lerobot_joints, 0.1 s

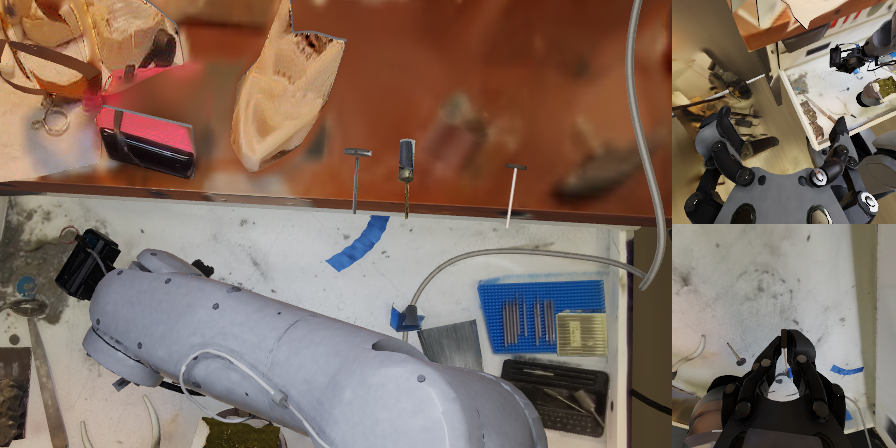R joints 2 -97 -38 -69 10 14 43, 401 87 48, 18 15 -97, 89 -44 10, 7. L joints 122 -64 -163 -130 -2 -40 -81, 252 442 358, 74 -31 -60, -38 -92 0, 121. Camera 305 -179 998, 20 11 -97, 9 -99 -9
{"right_j1.pos": 2.2, "right_j2.pos": -96.8, "right_j3.pos": -38.0, "right_j4.pos": -68.7, "right_j5.pos": 9.8, "right_j6.pos": 14.0, "right_j7.pos": 43.1, "right_grip.pos": 5, "left_j1.pos": 122.1, "left_j2.pos": -64.4, "left_j3.pos": -163.2, "left_j4.pos": -130.2, "left_j5.pos": -2.2, "left_j6.pos": -39.6, "left_j7.pos": -80.8, "left_grip.pos": 100}

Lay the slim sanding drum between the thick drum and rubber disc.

{"right_j1.pos": 8.2, "right_j2.pos": -91.2, "right_j3.pos": -35.4, "right_j4.pos": -82.6, "right_j5.pos": 12.6, "right_j6.pos": 26.5, "right_j7.pos": 44.4, "right_grip.pos": 0, "left_j1.pos": 122.1, "left_j2.pos": -64.4, "left_j3.pos": -163.2, "left_j4.pos": -130.2, "left_j5.pos": -2.2, "left_j6.pos": -39.6, "left_j7.pos": -80.8, "left_grip.pos": 100}
